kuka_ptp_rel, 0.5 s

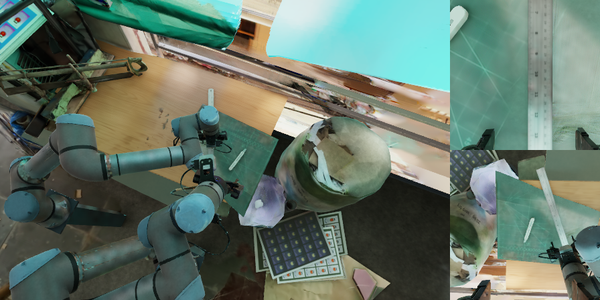R joints 45 -128 110 -95 -70 -41, 372 -386 441, 50 -2 -87, -1 100 -3, 88. L joints 38 -36 56 -110 -90 -75, 603 -229 28, 0 0 -100, -39 92 0, 88. Camera 212 -455 1273, 28 11 -95, 38 -93 0

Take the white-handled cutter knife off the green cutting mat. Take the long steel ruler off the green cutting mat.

R: PTP_REL {A1 5.84, A2 13.73, A3 0.26, A4 -8.76, A5 -4.60, A6 8.86}
L: PTP_REL {A1 -0.01, A2 0.08, A3 -0.08, A4 0.01, A5 0.01, A6 -0.02}
